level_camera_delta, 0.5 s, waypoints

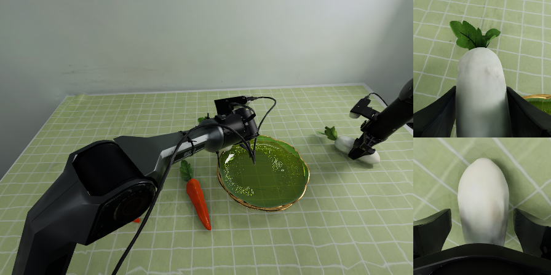R 453 503 437, -11 99 13, -71 1 -70, 75. L 26 450 451, -13 76 63, 98 1 19, 48. Camera 535, -3 71 70, 100 4 0

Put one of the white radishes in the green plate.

R499502500500501501501 L555497402510497502456
